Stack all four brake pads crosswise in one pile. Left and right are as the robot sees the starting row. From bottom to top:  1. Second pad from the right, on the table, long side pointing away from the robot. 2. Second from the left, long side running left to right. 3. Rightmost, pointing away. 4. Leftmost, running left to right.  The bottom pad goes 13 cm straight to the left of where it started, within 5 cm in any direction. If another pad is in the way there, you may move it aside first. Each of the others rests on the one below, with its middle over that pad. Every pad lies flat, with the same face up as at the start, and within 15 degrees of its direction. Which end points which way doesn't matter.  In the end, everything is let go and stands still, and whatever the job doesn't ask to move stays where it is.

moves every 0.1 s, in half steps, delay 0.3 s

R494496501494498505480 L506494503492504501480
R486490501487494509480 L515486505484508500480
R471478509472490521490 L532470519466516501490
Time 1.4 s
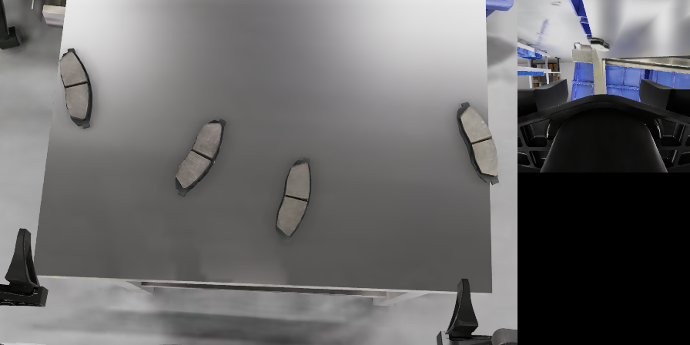C576 R575710272506535594400500506086 L426698288510514598401502510086

R457458516463488530500 L549442533456524502500
R437444536451492533500 L578432563442530504500
R421446552441494532500 L601440585430532507500
R394464570434502522500 L626472600425532513500
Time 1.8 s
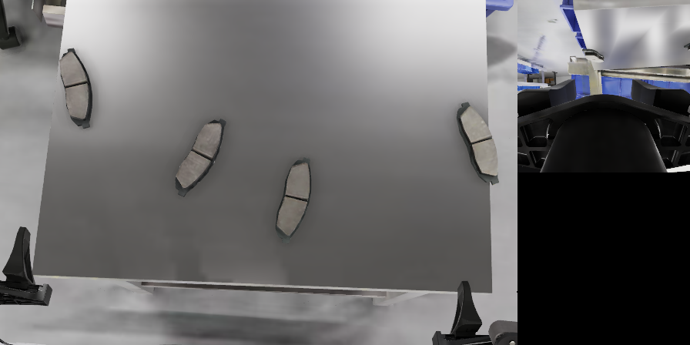C576 R572711271500546589400495503067 L428700289514529595401502515067

R379482582431510513500 L639500607426530519500
R369512581440516500500 L646536598432526523500
R364532571449516489500 L647558586436524526500
R368548551462518482500 L639576561444520525500
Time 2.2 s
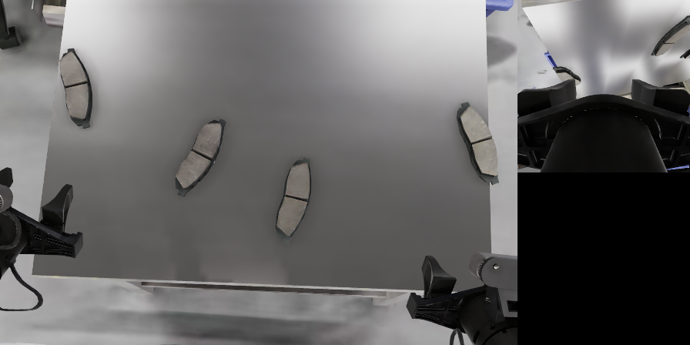C576 R557705279487574566402480503066 L444695302527566570405505531067

R379554538472518477500 L627578542454518525500
R404550521484516477500 L603570522464512522500
R421546512490514477500 L587562510470510519500
R450526505496512480500 L560534500479506514500
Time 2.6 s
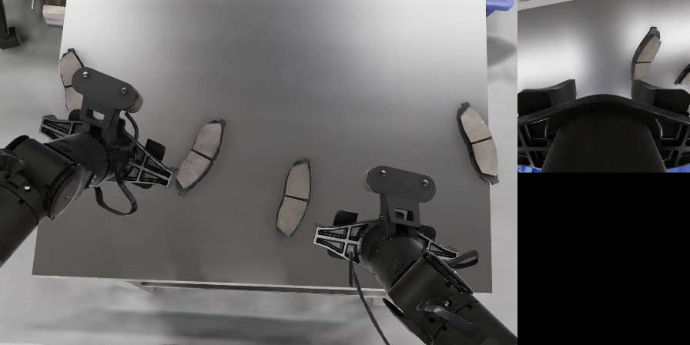C576 R533714289495591541402488516066 L467710316521591536410503543067

R472508505500510484500 L542510496487504509500
R496488504503508488500 L520482494494502505500
R510474503505506491500 L509464493
R518468502505504493500 L503454492
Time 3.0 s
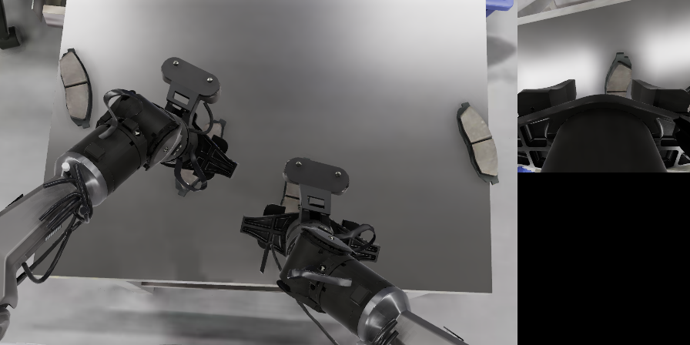C576 R518725291506594532402499521066 L481727319511598518412501548067

R520466504505502493500 L501452492
R520466504505502493500 L501452492
R520466502505502491500 L501452492
R518468502505502493500 L501458492
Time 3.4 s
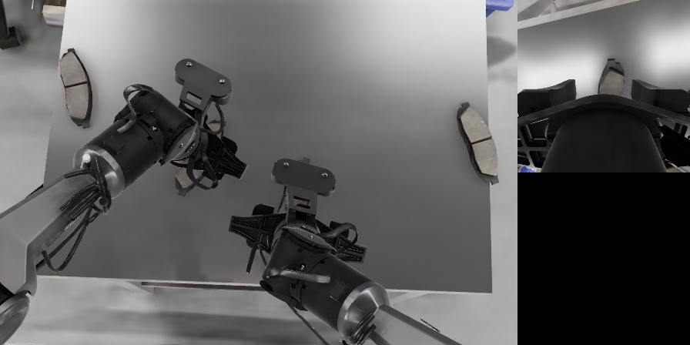C576 R515727291507594532403500523066 L482730319510598516413501549067

R514476501 L499468494
R508486499 L498484496
R504496500 L498494498
hold
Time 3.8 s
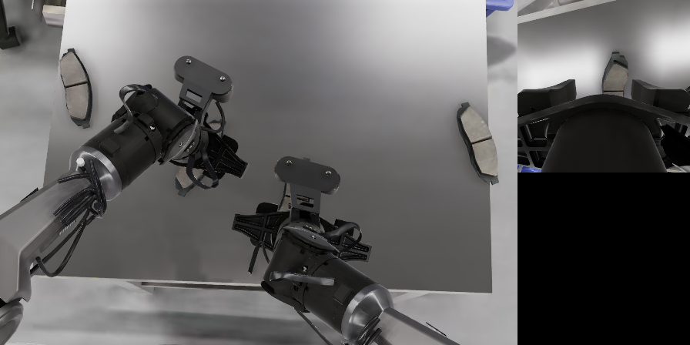C576 R517724292510594534403502523066 L483725318510598516413501549067

hold
hold
L502514502
L504530504
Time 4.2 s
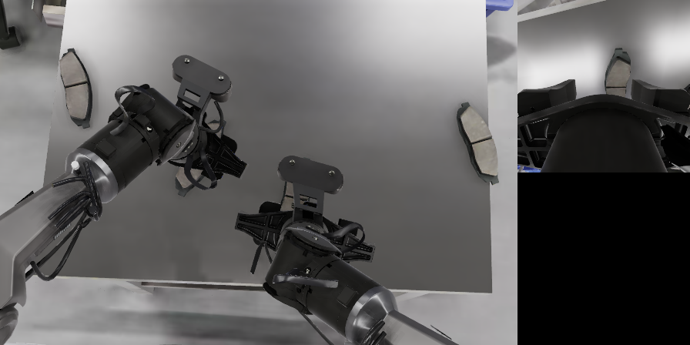C576 R518723292510593534403502524066 L483724318510598517413501549067

L506546503
L506562501
L504560500
L502548500
L500532500
L500522498
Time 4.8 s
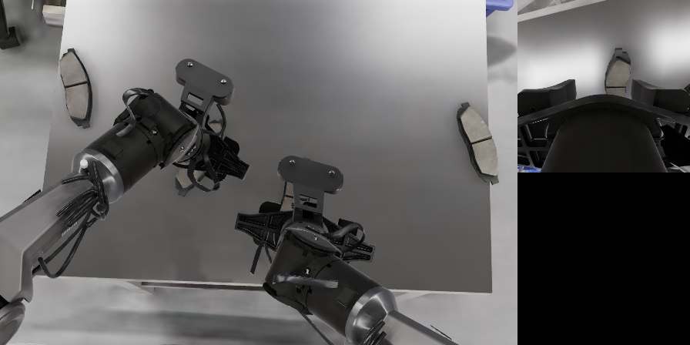C576 R518723292510593534403502524066 L483729318511598517413501549067

L500518498
L498518498
L498516498
L498516498
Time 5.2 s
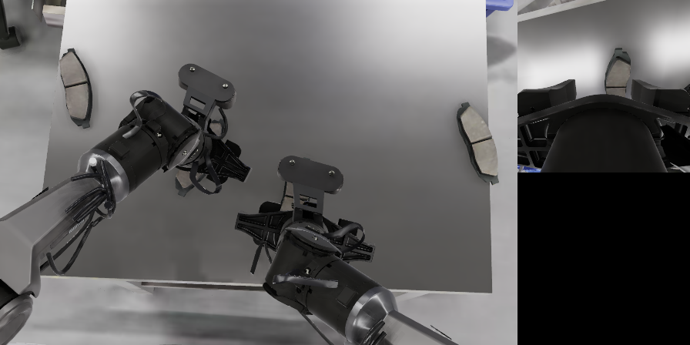C576 R518723292510593534403502524066 L484731318511598517413501549067

L498514498
L500508498
hold
hold
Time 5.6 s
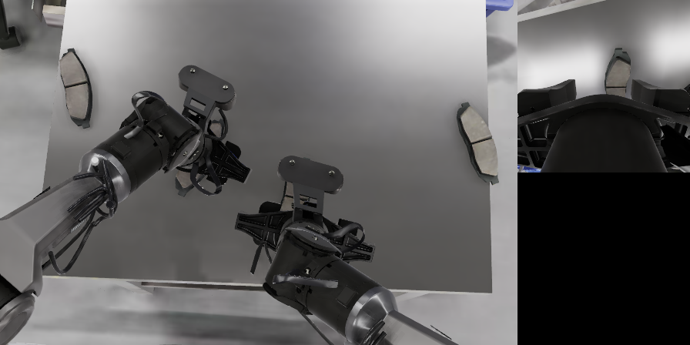C576 R518723292510593534403502524066 L484733318511598517413501549067

hold
L500500500500500500460
L500500500500500500460
L500500500500500500460
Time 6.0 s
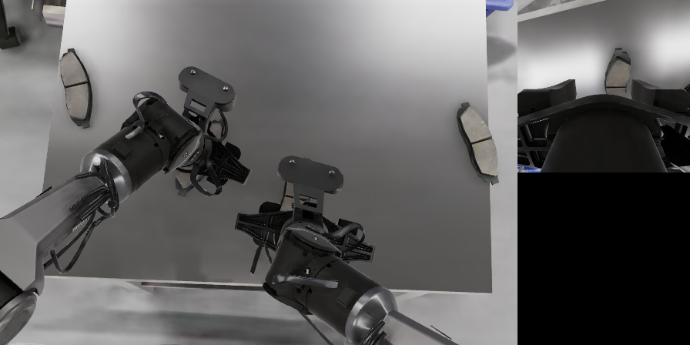C576 R518723292510593534403502524066 L483734318510598517413501549067

L500500500500500500467
L500500500500500500468
L500500500500500500468
hold
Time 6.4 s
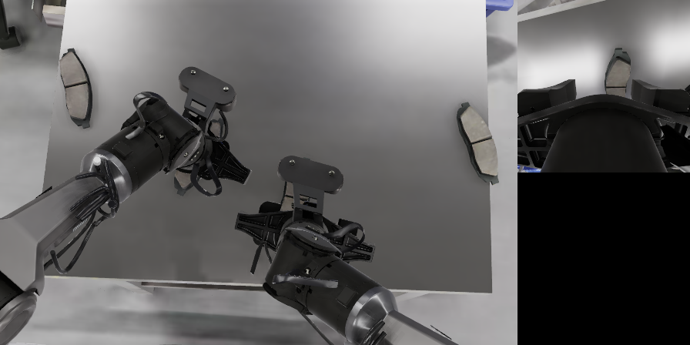C576 R518723292510593534403502524066 L484734318510598517413501549033

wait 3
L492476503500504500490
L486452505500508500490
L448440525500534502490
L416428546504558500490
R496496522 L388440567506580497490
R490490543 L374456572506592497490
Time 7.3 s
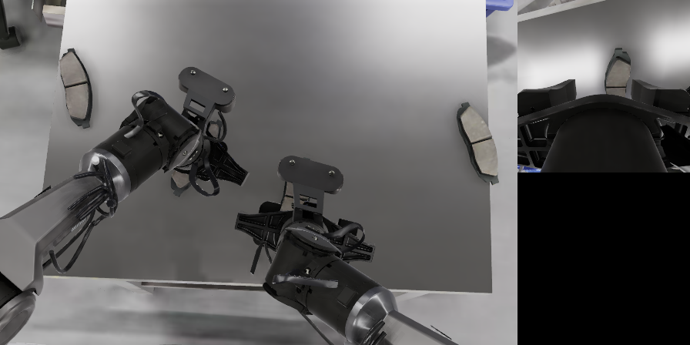C576 R518723292510593534403502524066 L482733318509598515415500552033

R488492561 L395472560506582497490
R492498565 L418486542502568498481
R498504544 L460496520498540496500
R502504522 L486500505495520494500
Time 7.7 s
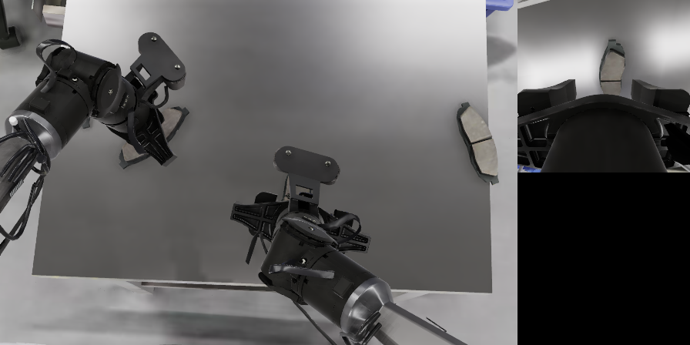C576 R516722296510593535403501524066 L463726328514598511443499582010

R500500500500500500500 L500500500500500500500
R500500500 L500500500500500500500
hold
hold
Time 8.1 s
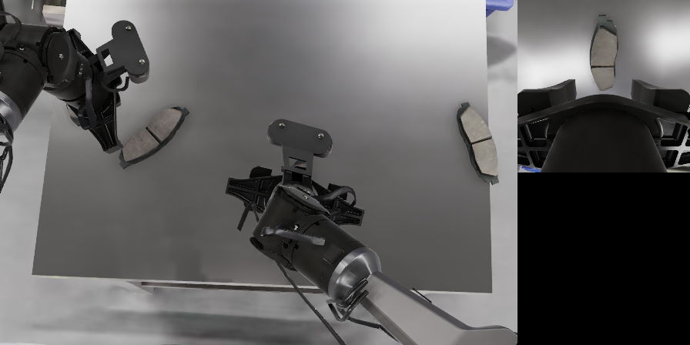C576 R515723302511593535403502524066 L454726332516598508463498593000

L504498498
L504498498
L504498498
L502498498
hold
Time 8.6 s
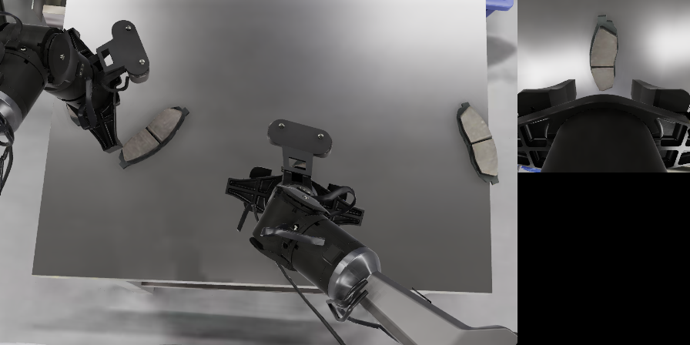C576 R515723302511593535403502524066 L453726333515598509463497593000

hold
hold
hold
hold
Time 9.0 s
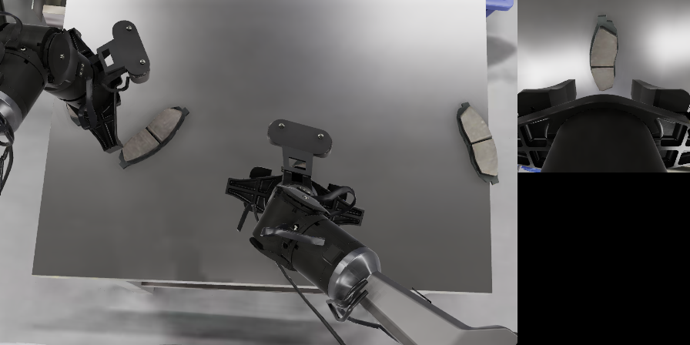C576 R515723302511593535403502524066 L454726333516598509464498593000

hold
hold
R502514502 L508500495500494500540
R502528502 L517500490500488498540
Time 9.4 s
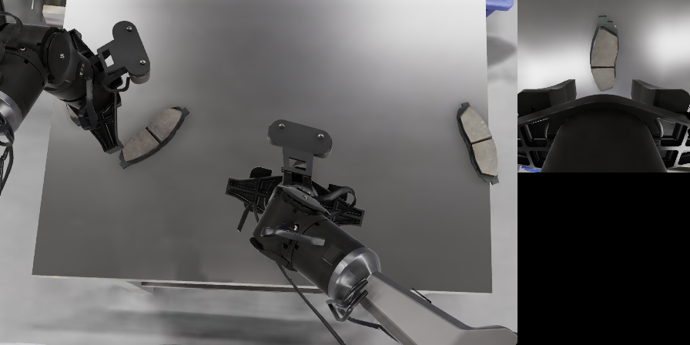C576 R515723302511593535403502524066 L454726332516598508464498593000

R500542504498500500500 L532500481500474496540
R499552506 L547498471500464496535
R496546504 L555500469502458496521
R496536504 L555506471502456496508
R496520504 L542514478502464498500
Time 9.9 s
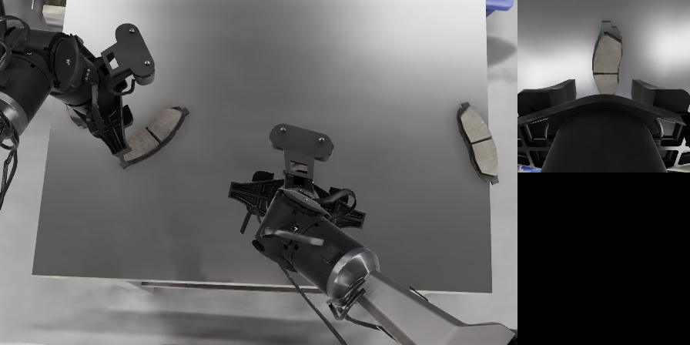C576 R516727302511593534403503523066 L457726330516598507456501590051

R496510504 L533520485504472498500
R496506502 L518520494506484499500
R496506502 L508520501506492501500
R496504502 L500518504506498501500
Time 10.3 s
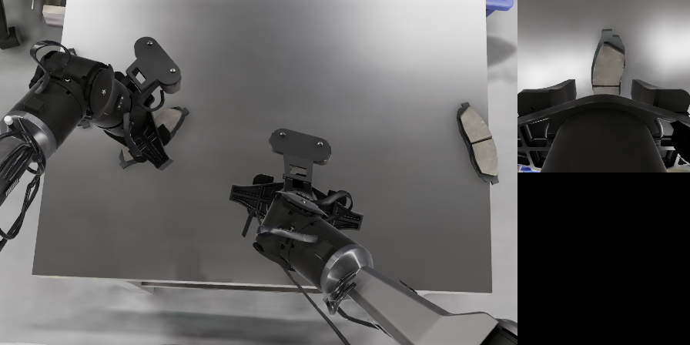C576 R516732302511593534403503523066 L465728325516598509437503578065

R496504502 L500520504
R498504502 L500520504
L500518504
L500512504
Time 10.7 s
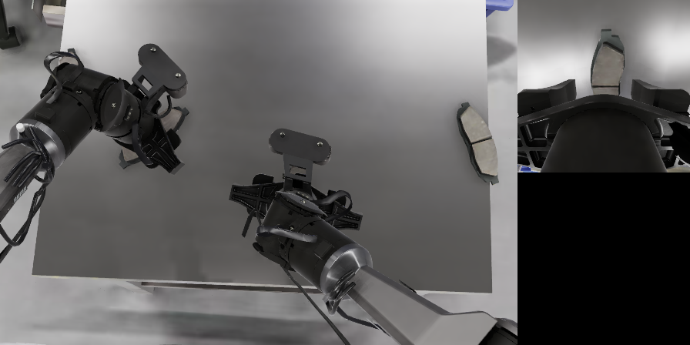C576 R516732302511593534403503523066 L467731324516598511433503574065

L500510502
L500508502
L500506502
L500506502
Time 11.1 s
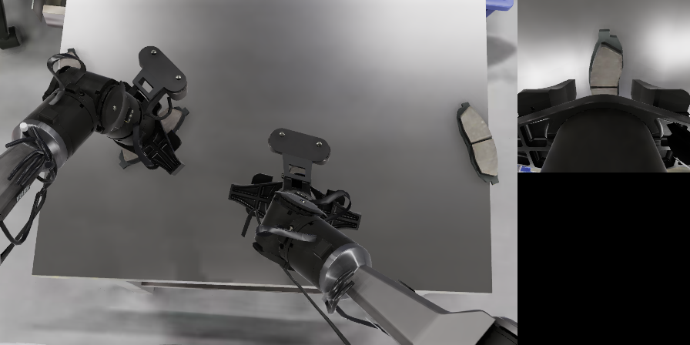C576 R516732302511593534403503524066 L467733324516598511433502574065

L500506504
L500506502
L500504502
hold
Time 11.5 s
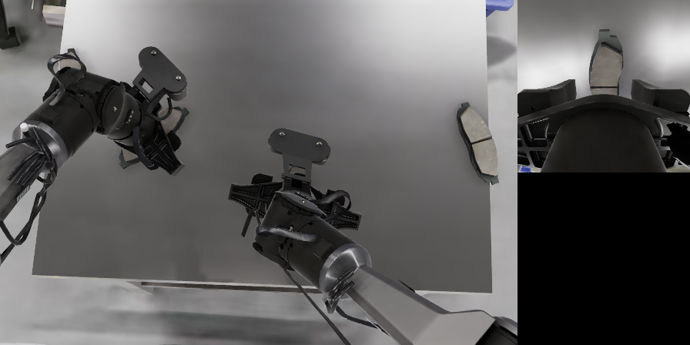C576 R516732302511593534403503524066 L467733324516598512433502574065

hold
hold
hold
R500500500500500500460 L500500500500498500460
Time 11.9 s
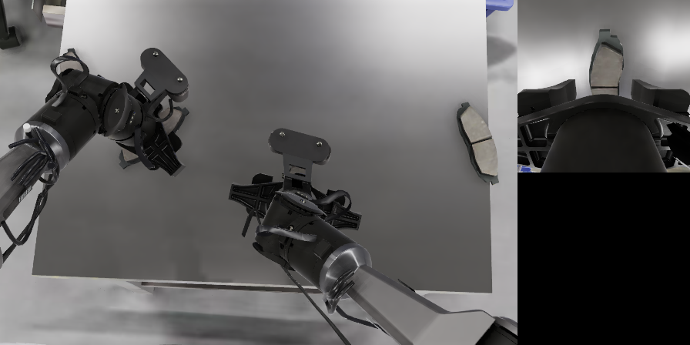C576 R516732302511593534403503524066 L467734325515598512433501575065

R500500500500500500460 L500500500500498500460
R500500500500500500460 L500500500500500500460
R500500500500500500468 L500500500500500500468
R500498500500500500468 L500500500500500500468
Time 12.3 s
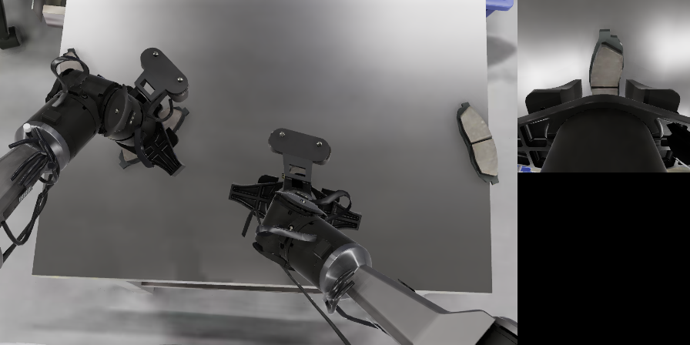C576 R516732302511593534403503524042 L467734325515598512433501574042

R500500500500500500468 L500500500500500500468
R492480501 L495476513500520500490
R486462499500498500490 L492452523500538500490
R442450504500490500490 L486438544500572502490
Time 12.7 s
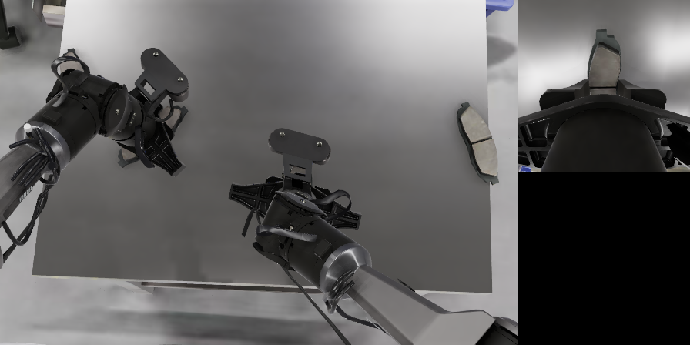C576 R516732302511593534403503524033 L467734325515598513433501574033

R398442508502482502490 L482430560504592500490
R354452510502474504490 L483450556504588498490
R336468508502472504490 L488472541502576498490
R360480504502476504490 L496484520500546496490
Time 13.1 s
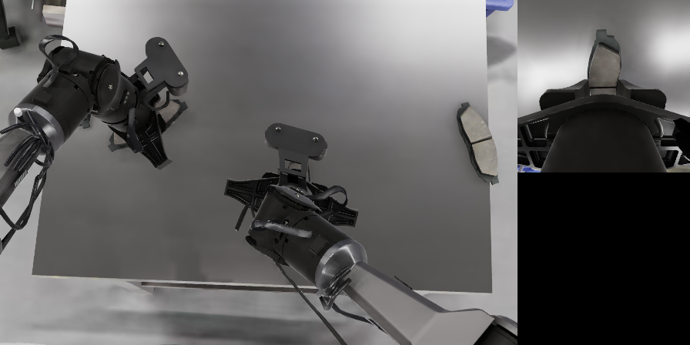C576 R513729303512594533403504523033 L465729329516599507454501589033

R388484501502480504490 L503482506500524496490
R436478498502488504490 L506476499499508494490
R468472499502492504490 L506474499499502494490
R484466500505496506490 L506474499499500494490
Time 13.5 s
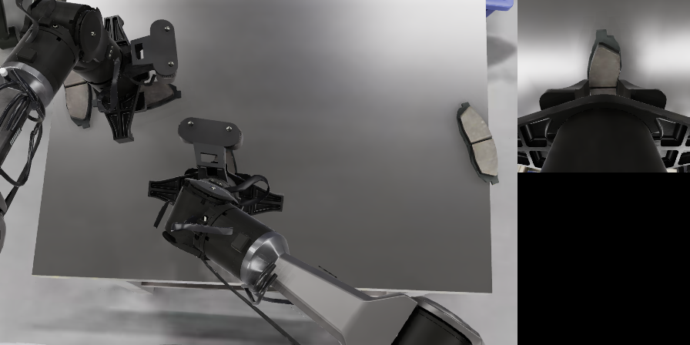C576 R489729305507594534401504510033 L462728336516599501490500600033

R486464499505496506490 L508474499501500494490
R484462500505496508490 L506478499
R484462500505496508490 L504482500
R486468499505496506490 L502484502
